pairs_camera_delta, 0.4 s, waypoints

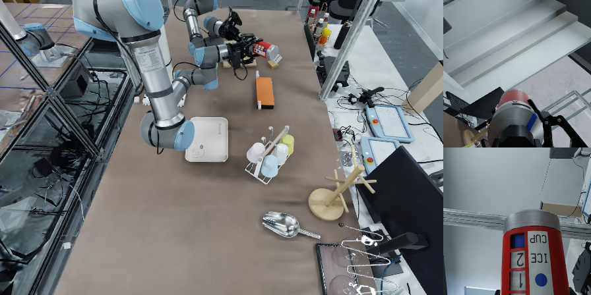R 190 -485 1100, 96 -21 15, 3 68 73, 68. L 121 -542 1150, 62 58 -53, -47 -27 -84, 38. Camera 1000, 0 -58 -81

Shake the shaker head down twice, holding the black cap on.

R: position x=-4 y=-11 z=-7 rotation rx=-10.9 ry=+7.4 rz=-5.3 grip=-40 | L: position x=+1 y=+8 z=+9 rotation rx=-11.1 ry=+7.5 rz=-5.5 grip=-38
